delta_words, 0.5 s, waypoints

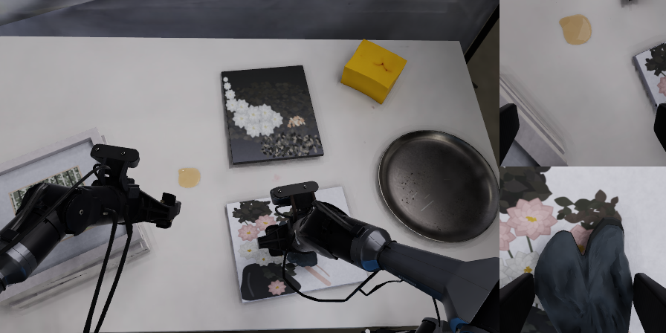R 122 805 223, -4 98 21, 98 0 18, 73. L -150 712 258, 30 88 36, 94 -22 -26, 100. Camera 860, 4 91 42, 100 -4 0

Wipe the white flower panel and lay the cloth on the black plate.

R left 71 down 3 near 48 tipaway 0 close 12 L right 0
